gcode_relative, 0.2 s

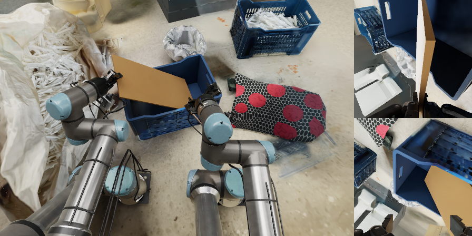R 327 -77 380, 83 11 -55, -42 77 -47, 87. L 401 268 388, 82 -35 -46, -19 59 -79, 8. Camera -159 -7 1038, 48 2 -88, 2 -100 -2

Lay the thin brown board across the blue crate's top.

T1 G91 G1 X-2.5 Y11.2 Z-3.0 A-1.1 B-1.3 C1.9 S87.3
T2 G91 G1 X-0.1 Y-2.0 Z6.1 A0.1 B0.1 C0.0 S0.2
